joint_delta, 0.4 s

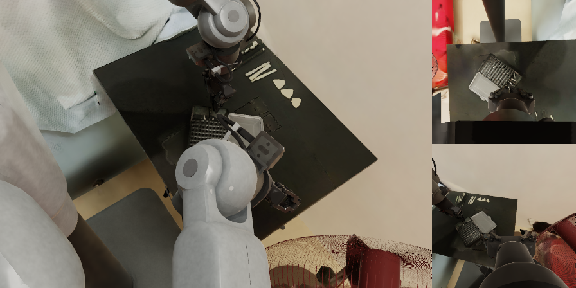R joints -40 20 -10 136 115 -35 66, 407 -205 175, 53 10 -84, 18 -98 -1, 89. L joints 140 75 -75 -86 4 -25 48, 454 67 72, -6 2 -100, 2 100 2, 8. Camera 123 -398 850, 30 42 -86, 82 -57 1

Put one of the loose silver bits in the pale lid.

L526452485481418613558499
